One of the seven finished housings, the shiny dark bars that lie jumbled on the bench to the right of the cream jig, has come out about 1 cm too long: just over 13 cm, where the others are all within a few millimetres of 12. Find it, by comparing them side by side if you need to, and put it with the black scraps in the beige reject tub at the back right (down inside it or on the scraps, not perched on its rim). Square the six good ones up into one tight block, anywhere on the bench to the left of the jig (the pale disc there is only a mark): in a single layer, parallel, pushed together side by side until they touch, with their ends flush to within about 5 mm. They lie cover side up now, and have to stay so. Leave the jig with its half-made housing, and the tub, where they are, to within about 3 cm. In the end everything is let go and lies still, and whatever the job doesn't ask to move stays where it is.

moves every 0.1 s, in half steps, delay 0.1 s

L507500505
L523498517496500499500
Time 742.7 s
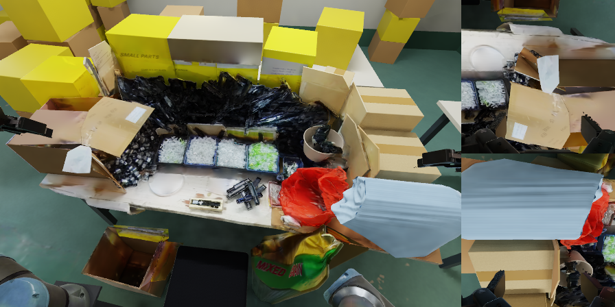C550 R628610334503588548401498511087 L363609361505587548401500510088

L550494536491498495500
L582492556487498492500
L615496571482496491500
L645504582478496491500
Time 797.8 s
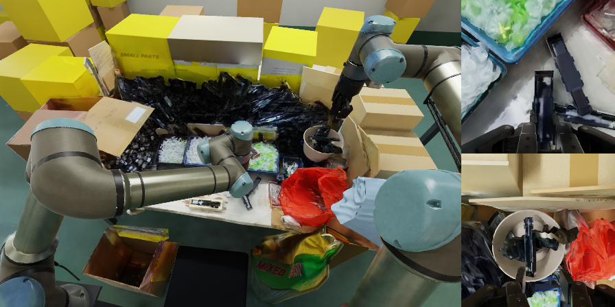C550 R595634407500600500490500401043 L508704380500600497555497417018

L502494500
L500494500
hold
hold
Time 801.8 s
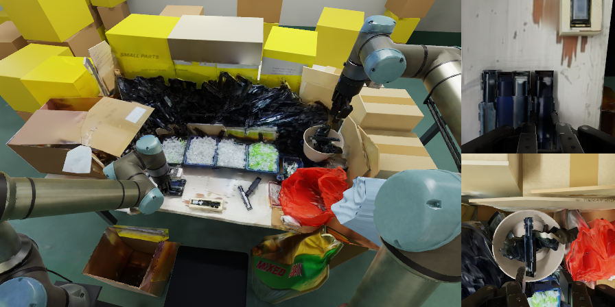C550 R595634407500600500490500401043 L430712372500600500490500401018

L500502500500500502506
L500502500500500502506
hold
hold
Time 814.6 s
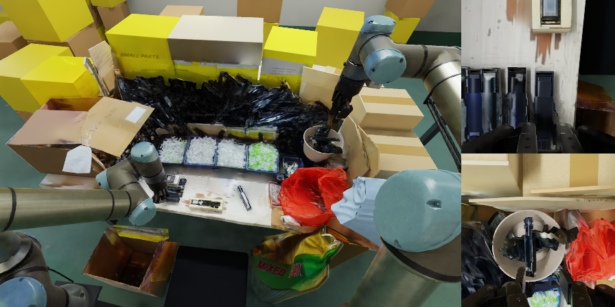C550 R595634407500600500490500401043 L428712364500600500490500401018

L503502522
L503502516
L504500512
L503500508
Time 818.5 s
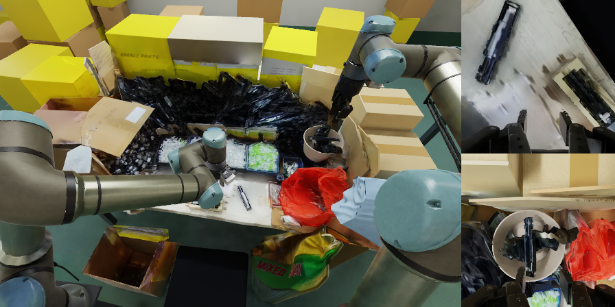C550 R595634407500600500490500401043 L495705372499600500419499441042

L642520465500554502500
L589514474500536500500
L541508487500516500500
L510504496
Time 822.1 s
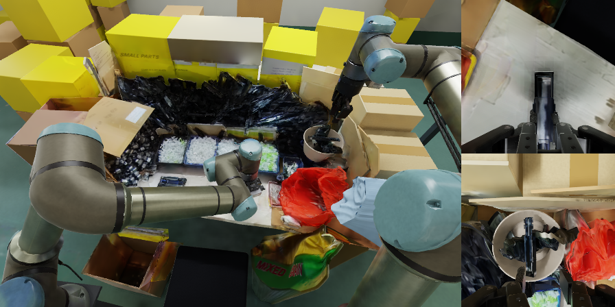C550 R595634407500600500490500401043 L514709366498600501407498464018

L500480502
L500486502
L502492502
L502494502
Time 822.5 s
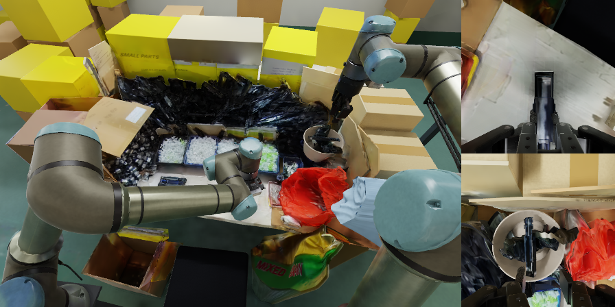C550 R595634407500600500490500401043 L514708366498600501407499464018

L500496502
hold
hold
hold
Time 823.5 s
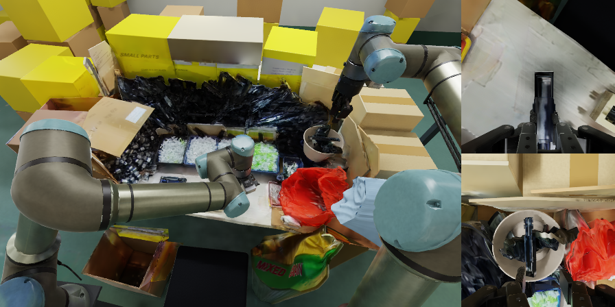C550 R595634407500600500490500401043 L501706369499600501414499449018

L307486507500428498490
L289490495500422498490
L284498480500420498490
L290504469500422498490
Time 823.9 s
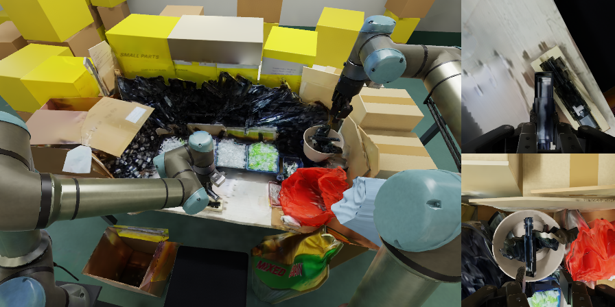C550 R595634407500600500490500401043 L465704368499600500447500415018

L307508458500428498490
L335512456500440498490
L374512459500452500490
L421510474500470500490
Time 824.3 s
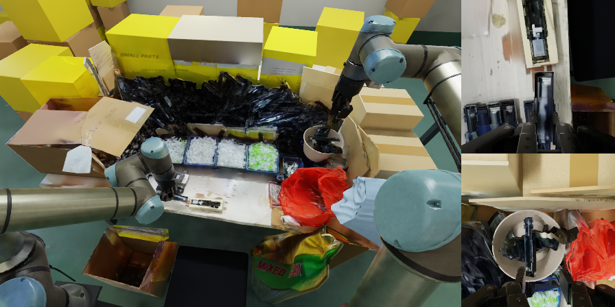C550 R595634407500600500490500401043 L433706361500600500484500401018

L466504487500486500490
L489502498
hold
hold
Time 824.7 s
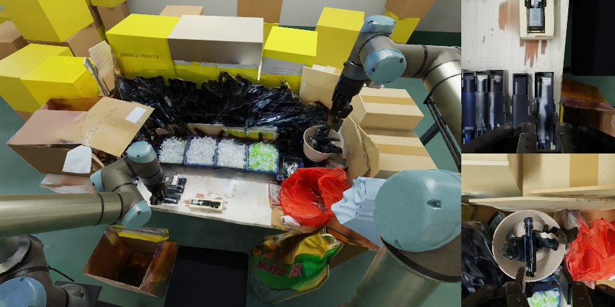C550 R595634407500600500490500401043 L429706360500600500490500401018

hold
L500512498
L500524498
L499532496
L499522496
L500516500
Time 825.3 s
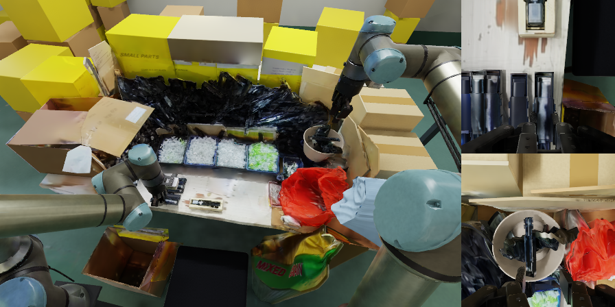C550 R595634407500600500490500401043 L429710359500600500490500401018

L501516504
L502516512
L503510516
L503504520
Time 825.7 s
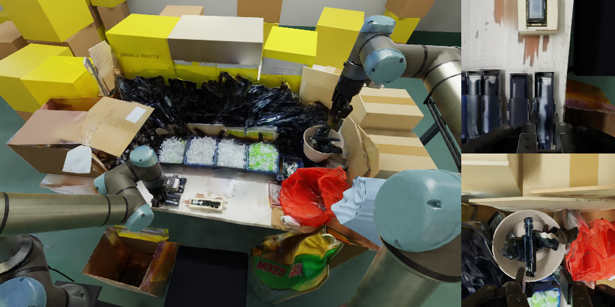C550 R595634407500600500490500401043 L429712361500600500490500401018

L503504516
L502504512
L502502510
L502502510
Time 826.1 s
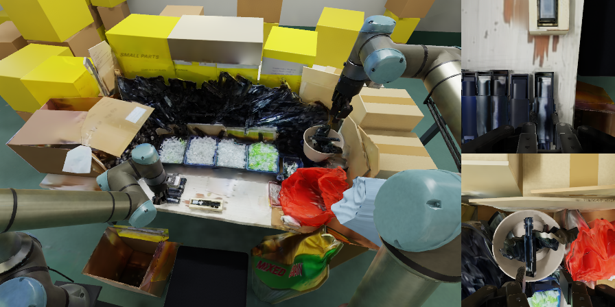C550 R595634407500600500490500401043 L429712363500600500490500401018

L501502508
L501504504
L500502500500500500514
L500502500500500500506
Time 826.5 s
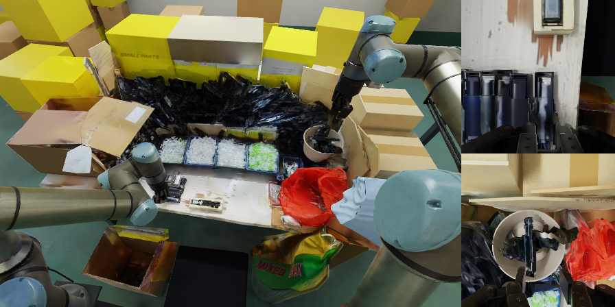C550 R595634407500600500490500401043 L429712364500600500490500401018

L500500500500500500506
hold
hold
hold
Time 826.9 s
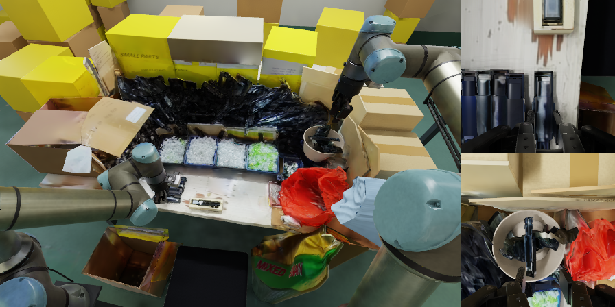C550 R595634407500600500490500401043 L429712364500600500490500401023

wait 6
L500488500
L500476500
L500466500
L500478500
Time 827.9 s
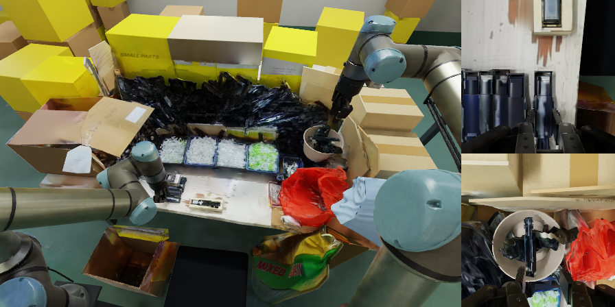C550 R595634407500600500490500401043 L429709364500600500490500401023

L500490500
hold
hold
L500500490500500500476
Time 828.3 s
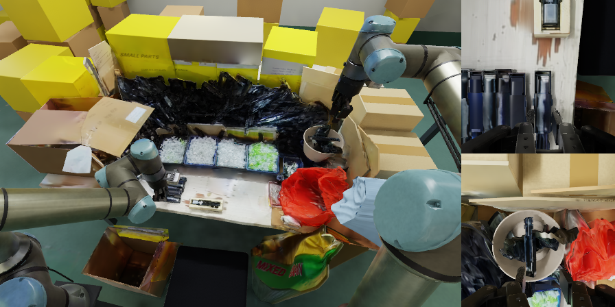C550 R595634407500600500490500401043 L429708364500600500490500401023

L498502478500500500476
L497504466500500500478
L496504476500500500493
L497510480
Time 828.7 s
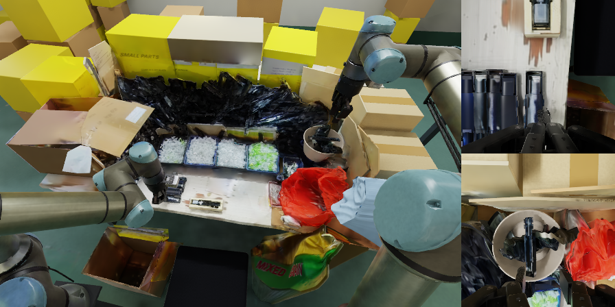C550 R595634407500600500490500401043 L429709360500600500490500401000

L497518484
L497520484
L499520492
L500520498
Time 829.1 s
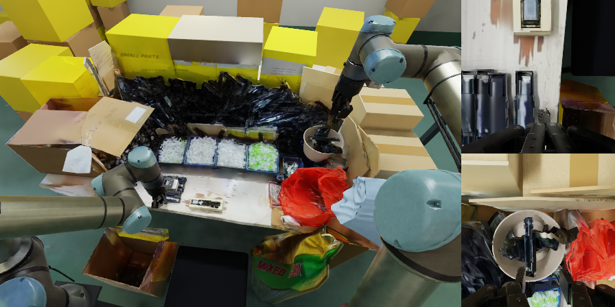C550 R595634407500600500490500401043 L429711358500600500490500401000

L502518510
L502510522
L503504530
L500504526
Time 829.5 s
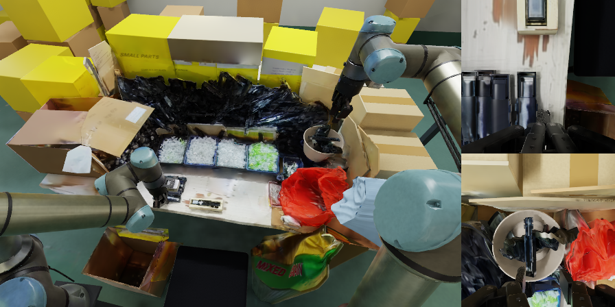C550 R595634407500600500490500401043 L429713362500600500490500401000

L501504516
L500502512
L502502512
L499498504
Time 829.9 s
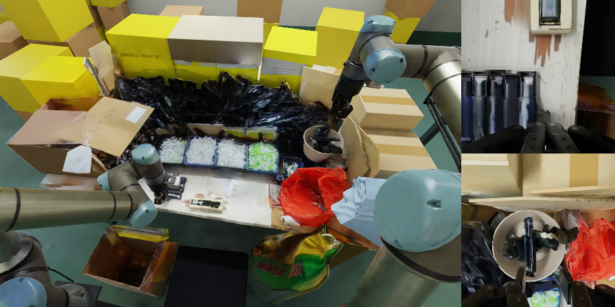C550 R595634407500600500490500401043 L429713364500600500490500401000

L497496494
L498484488498500500540
L499476492500500500540
L501470494500500500540
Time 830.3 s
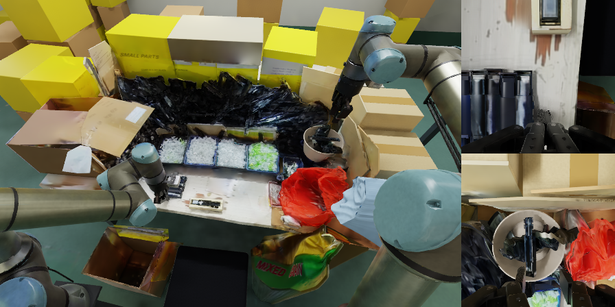C550 R595634407500600500490500401043 L429710363500600500490500400020

L500470500500500500540
L500472502500500502540
L501480504500500500540
L500492502500500500538
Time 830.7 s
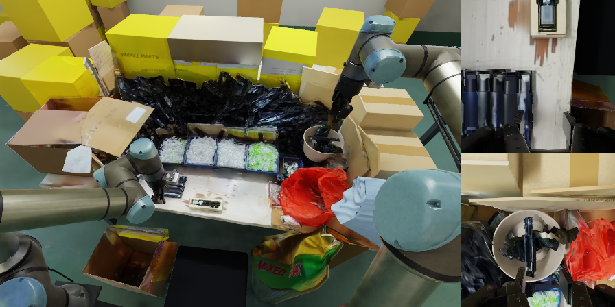C550 R595634407500600500490500401043 L429706363500600500490500400061

L500500500500500500526
L500500500500500500514
hold
hold
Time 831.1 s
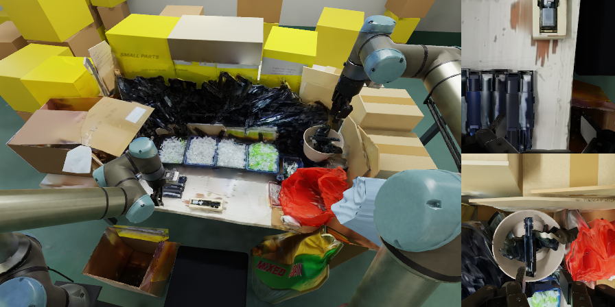C550 R595634407500600500490500401043 L429706364500600500490500400088

hold
L487480534
L461440597
L447422626
L461448583
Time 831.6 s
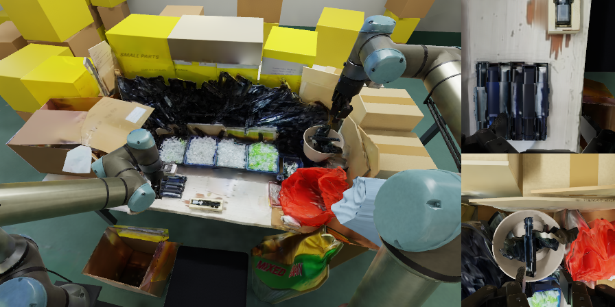C550 R595634407500600500490500401043 L424697377500600500490500400088

L486486525
hold
hold
hold
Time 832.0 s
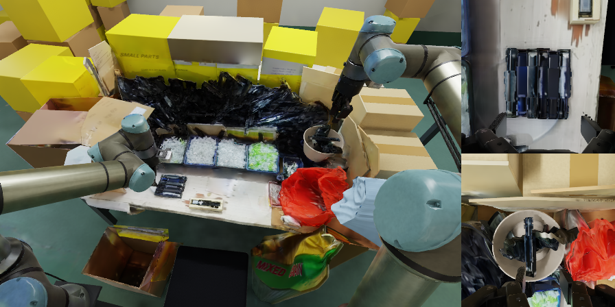C550 R595634407500600500490500401043 L422695380500600500490500400087

hold
hold
hold
hold
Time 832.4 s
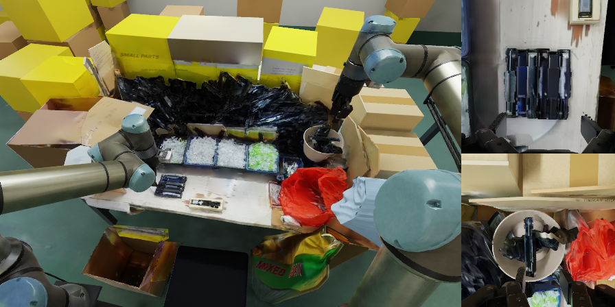C550 R595634407500600500490500401043 L422696380500600500490500400087

hold
hold
hold
hold
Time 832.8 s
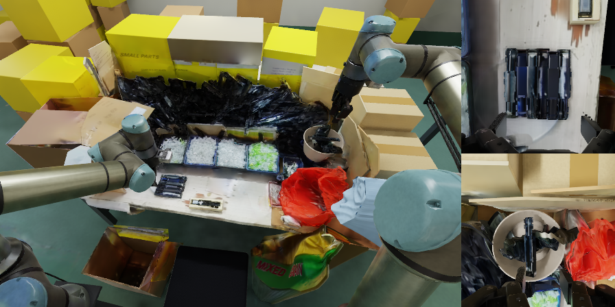C550 R595634407500600500490500401043 L422696380500600500490500400087

hold
hold
hold
hold
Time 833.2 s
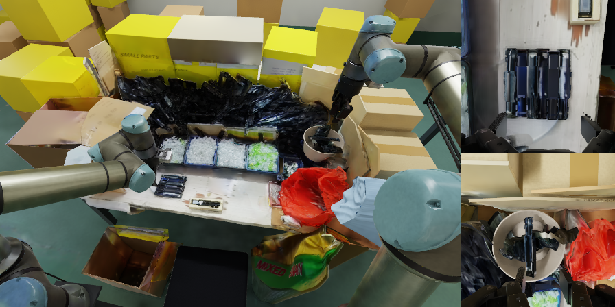C550 R595634407500600500490500401043 L422696380500600500490500400087

done
